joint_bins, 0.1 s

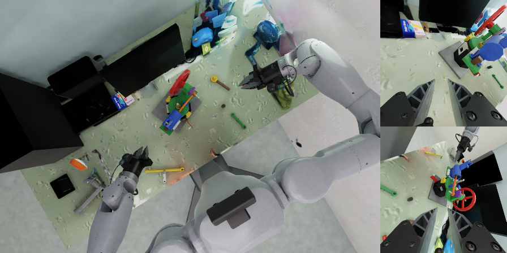R joints -6 7 -13 -102 12 -56 40, 315 -270 249, 17 80 -57, 59 38 71, 18. L joints -3 7 47 -127 -90 14 1, 297 196 130, 47 -52 -71, -33 -85 40, 23. Camera 247 5 1154, 4 -2 -100, -50 -87 0

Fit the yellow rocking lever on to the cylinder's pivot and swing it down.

128 128 128 128 128 128 128 55 123 139 141 127 106 126 140 70
